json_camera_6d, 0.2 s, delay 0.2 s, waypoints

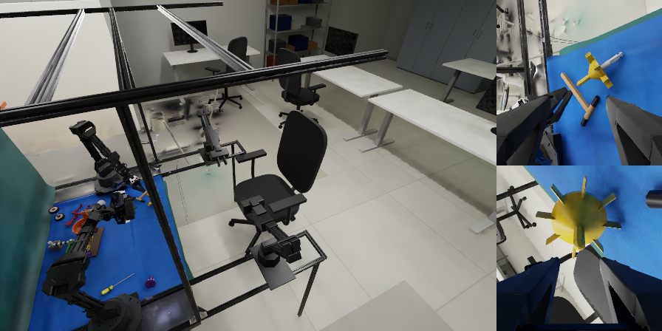R -661 157 1531, 70 71 4, -36 31 88, 29. L -569 187 1203, 27 -8 96, 14 99 5, 40. Camera 1182, 0 -77 -63
{"right": {"position": [-0.661, 0.157, 1.531], "rotation": [-0.610, 0.633, -0.476, -0.365, 0.309, 0.878], "gripper": 0.029}, "left": {"position": [-0.569, 0.187, 1.203], "rotation": [0.952, -0.126, -0.279, 0.145, 0.988, 0.046], "gripper": 0.040}}

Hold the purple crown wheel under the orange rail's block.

{"right": {"position": [-0.661, 0.158, 1.532], "rotation": [-0.612, 0.633, -0.474, -0.359, 0.311, 0.880], "gripper": 0.028}, "left": {"position": [-0.545, 0.238, 1.199], "rotation": [0.942, 0.021, -0.336, -0.042, 0.998, -0.056], "gripper": 0.041}}
